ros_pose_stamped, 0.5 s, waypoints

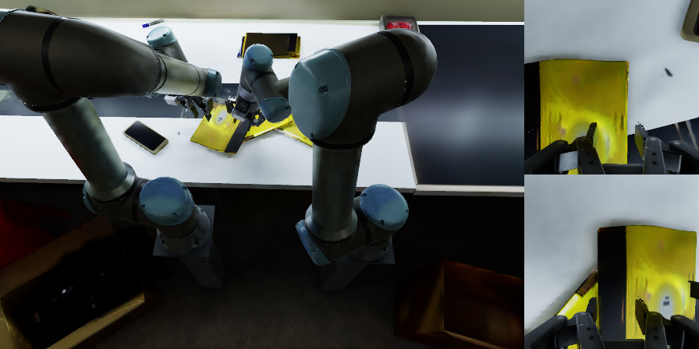R 368 110 53, 8 21 -97, 33 92 22, 48. L 406 255 41, -8 -21 -97, 33 92 -23, 48. Camera -338 1 970, 49 3 -87, 4 -100 -2
right_pose: {position: {x: 0.3677, y: 0.1103, z: 0.0534}, orientation: {x: 0.173, y: 0.978, z: 0.111, w: 0.019}}
right_gripper: {position: 0.0485}
left_pose: {position: {x: 0.4061, y: 0.2547, z: 0.0407}, orientation: {x: -0.173, y: -0.978, z: 0.112, w: 0.022}}
left_gripper: {position: 0.0482}

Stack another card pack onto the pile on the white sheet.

right_pose: {position: {x: 0.3529, y: 0.1111, z: 0.0506}, orientation: {x: 0.175, y: 0.978, z: 0.112, w: 0.021}}
right_gripper: {position: 0.0482}
left_pose: {position: {x: 0.4054, y: 0.2538, z: 0.0383}, orientation: {x: -0.172, y: -0.978, z: 0.112, w: 0.022}}
left_gripper: {position: 0.0479}
